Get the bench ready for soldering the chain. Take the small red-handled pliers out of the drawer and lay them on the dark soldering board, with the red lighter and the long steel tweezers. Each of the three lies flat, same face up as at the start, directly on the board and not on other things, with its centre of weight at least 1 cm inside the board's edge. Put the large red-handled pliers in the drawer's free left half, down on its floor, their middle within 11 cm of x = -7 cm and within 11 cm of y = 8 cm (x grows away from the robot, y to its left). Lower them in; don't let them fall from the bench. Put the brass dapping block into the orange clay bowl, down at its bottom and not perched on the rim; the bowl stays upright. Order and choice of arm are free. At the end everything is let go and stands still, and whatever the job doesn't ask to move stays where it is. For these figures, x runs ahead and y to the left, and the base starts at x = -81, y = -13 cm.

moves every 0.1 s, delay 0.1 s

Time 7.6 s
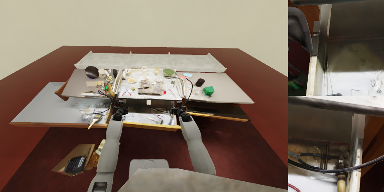C550 R580683362506562578599487503089e576651211 L438684363490563577599516500089e448651212 E500551

B520503500
B520503500
B520503500
B520503500
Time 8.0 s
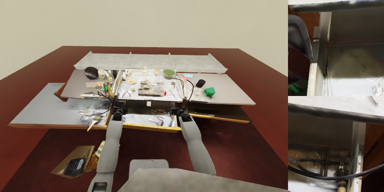C550 R579686361506562578599487504089e575654210 L437686362490563577599516500089e447654211 E500551

B519503500
B519503500
B519503500
B519502500
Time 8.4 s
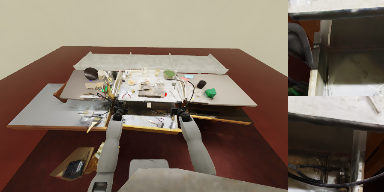C550 R583684362506562578599487503089e579652211 L440684363490563577599516500089e450652213 E500551

B520502500
B520502500
B520503500
B520503500
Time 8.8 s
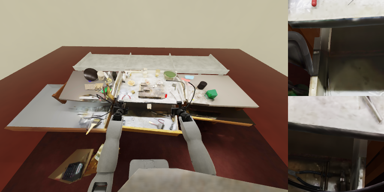C551 R587688358506562578599487503089e582656207 L444689360490563577599516499089e454656209 E500551

B520503500
B520503500
B520503500
B520503500
